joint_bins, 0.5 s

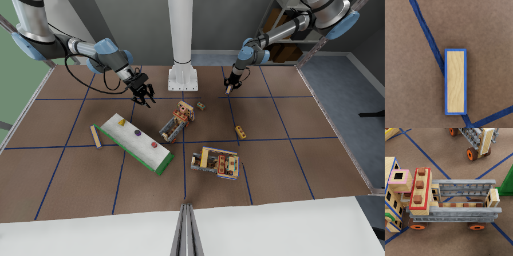R joints 36 -78 121 -63 105 21, 428 -190 233, 31 40 -86, 79 -61 0, 41. L joints -10 -74 -127 -114 -96 121, 176 385 71, 0 1 -100, 42 91 0, 44. Camera 857 1 809, -41 7 -91, 6 100 5

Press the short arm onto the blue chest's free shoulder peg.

128 128 128 128 128 128 120 130 129 129 125 130 126 129
